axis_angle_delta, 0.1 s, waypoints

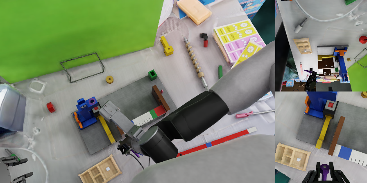R 246 63 117, 27 26 -93, 45 -88 -11, 20. L 240 337 242, 11 -71 -69, 99 14 1, 32. Camera 117 64 928, 32 -11 -94, -32 -95 0

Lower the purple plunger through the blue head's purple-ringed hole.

right position: 2.4 0.7 2.3; rotation: 0.60 -0.66 0.45 12.9; gripper: 0.0
left position: 0.0 0.0 0.0; rotation: -0.17 0.59 0.79 0.4; gripper: 3.4
